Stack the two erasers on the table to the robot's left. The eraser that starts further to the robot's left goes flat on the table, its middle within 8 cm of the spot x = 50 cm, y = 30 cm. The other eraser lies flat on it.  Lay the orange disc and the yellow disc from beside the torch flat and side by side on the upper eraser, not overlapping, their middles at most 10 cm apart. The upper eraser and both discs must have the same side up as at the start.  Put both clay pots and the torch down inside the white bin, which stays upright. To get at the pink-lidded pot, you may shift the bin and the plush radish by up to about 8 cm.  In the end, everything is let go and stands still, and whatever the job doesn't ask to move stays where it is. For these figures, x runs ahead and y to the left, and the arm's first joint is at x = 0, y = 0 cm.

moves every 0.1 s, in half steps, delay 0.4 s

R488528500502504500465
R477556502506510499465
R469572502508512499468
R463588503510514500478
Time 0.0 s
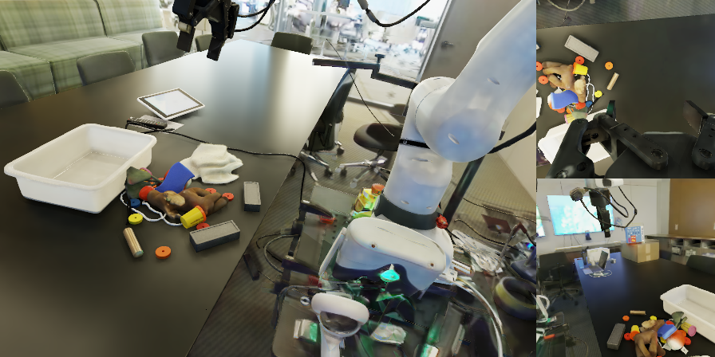C532 R474533391480596479462472412083e605460385

R462592507510516500488
R460594509512518500500
R470570511510514500500
R470568511510514500500
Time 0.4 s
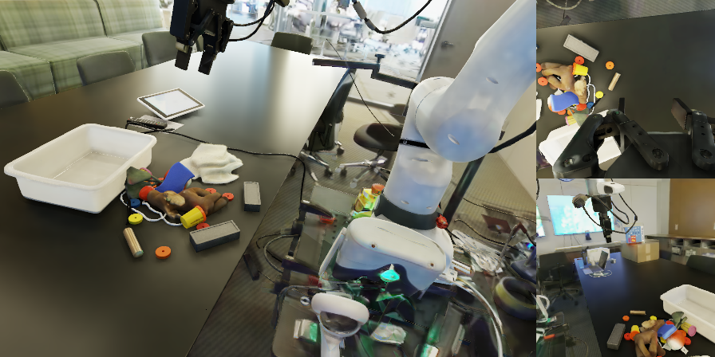C532 R470543390479596482457474413049e601460385

R467570512512516500500
R463580512512518500500
R470566509510514500500
R468570508510512500500
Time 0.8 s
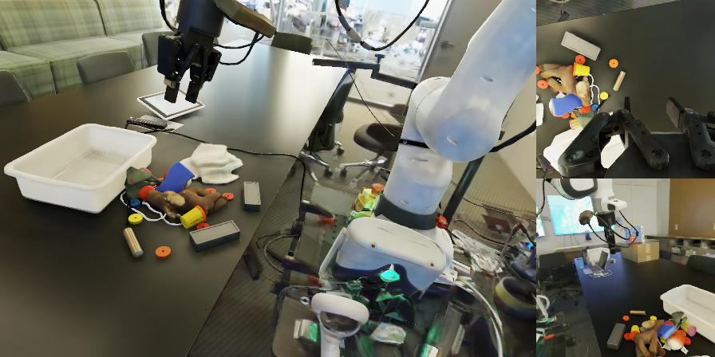C532 R466554390479597486452477415048e594459386

R464574510510514502500
R459584511512516502500
R468568508508514501500
R468570506508514501500
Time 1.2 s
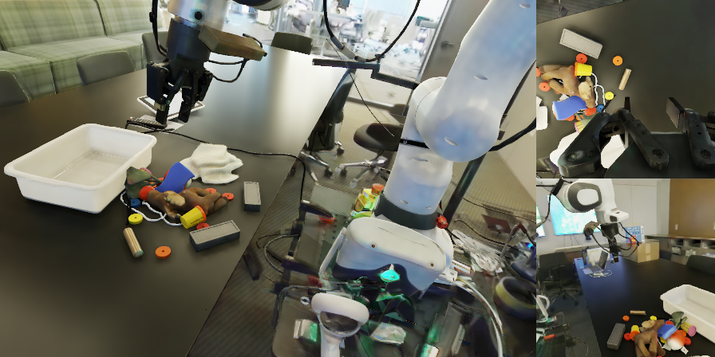C532 R462565391480598491447481418048e586459387

R464572508510514502500
R458580507510516502500
R463564503508512501500
R459568503506512501500
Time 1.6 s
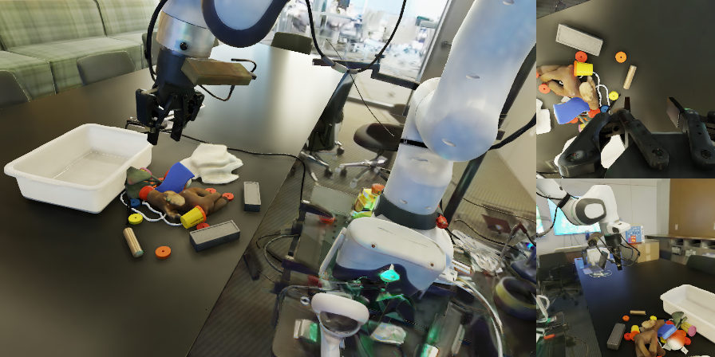C532 R458577392480598498440486421048e576460389

R453570503508514501500
R448578505508516501500
R455564504506512501500
R455570504506512503500
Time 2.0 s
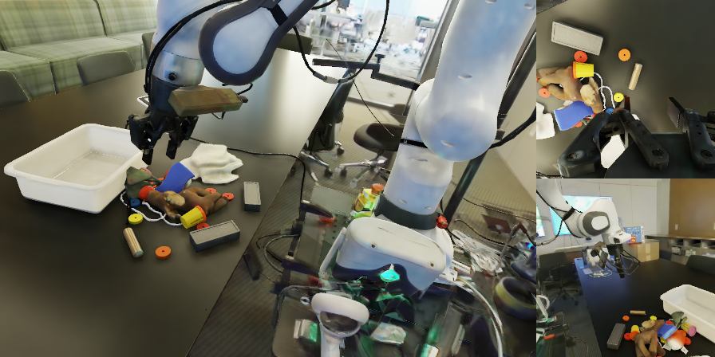C532 R455588392480598503436490424048e566463391

R451574503506514503500
R449582503508516501500
R455566500506512501500
R453570500506512501500
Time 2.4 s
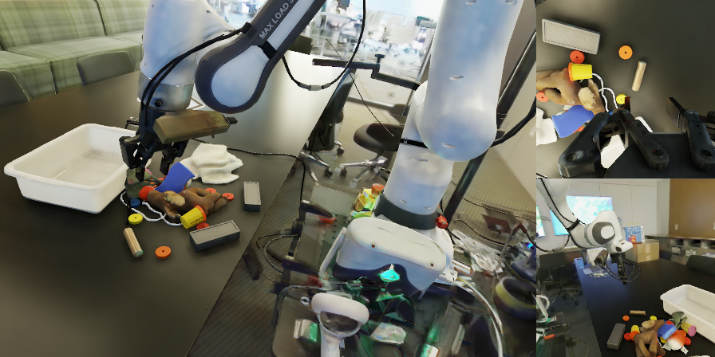C532 R451597393481598508432493427048e557466394

R451574501508514503500
R451578503509514504500
R457564500508512503500
R461562501506510503500
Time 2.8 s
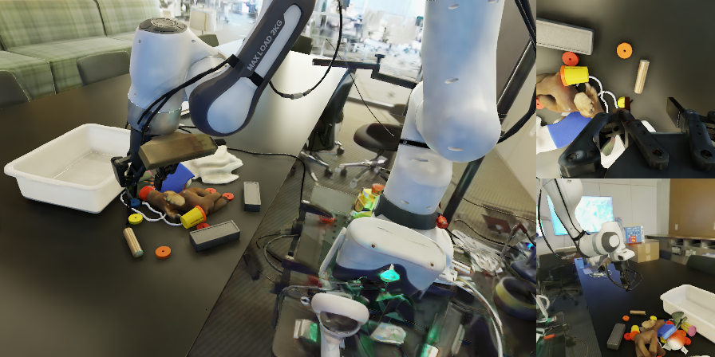C532 R447608393483598512427495432048e547471395

R465552502506510503500
R467546504508508503500
R471540505506508503500
R473534503505506505500
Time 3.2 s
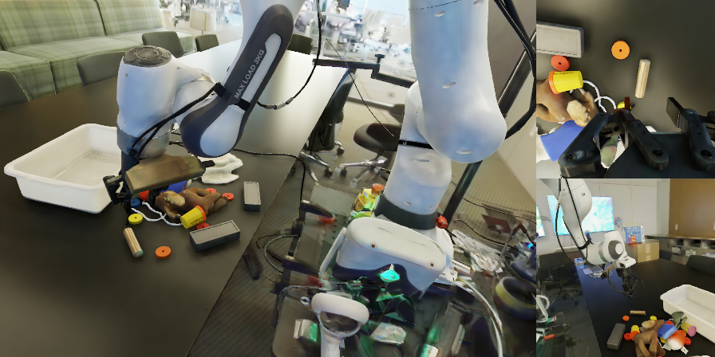C532 R443620393484597517422498437048e537478393

R477528504505504505500
R479522502505504505500
R482520501503504505500
R482518501
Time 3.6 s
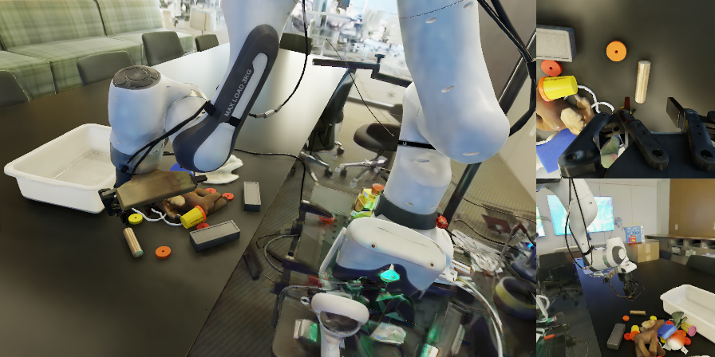C532 R441626393485597519420500440048e532483391

R484518501503502505500
R485516503
R485510503
R486504501
